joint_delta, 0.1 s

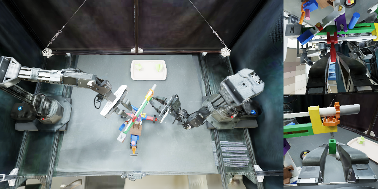R joints 23 13 55 62 -79 -17, 31 -73 149, 59 81 -2, 81 -59 -1, 16. L joints -1 -8 21 -32 40 -129, -86 21 252, -36 -62 -70, 83 -56 7, 12. Camera -319 -5 974, 41 -2 -91, -2 -100 2

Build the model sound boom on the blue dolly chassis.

R488499519461490520484 L500500500500500500488
